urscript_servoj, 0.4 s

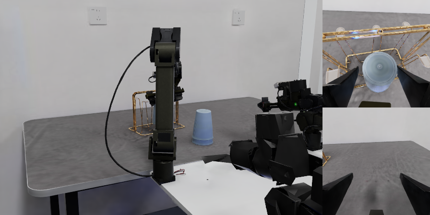R joints 2 1 1 -11 5 3, 239 -313 121, 97 -4 -24, -5 -100 -4, 94. L joints -31 99 69 -14 -20 -22, 436 114 127, 73 -5 -68, -2 -100 5, 78. Camera -806 684 449, 88 -41 -24, -42 -91 0
servoj([0.0413, 0.0184, 0.0169, -0.1886, 0.0836, 0.0574]) # right
rq_move(2) # right
servoj([-0.5400, 1.7197, 1.2021, -0.2479, -0.3479, -0.3897]) # left
rq_move(44) # left

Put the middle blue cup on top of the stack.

servoj([-0.5336, 1.7336, 1.2142, -0.2405, -0.3263, -0.3764]) # left
rq_move(120) # left
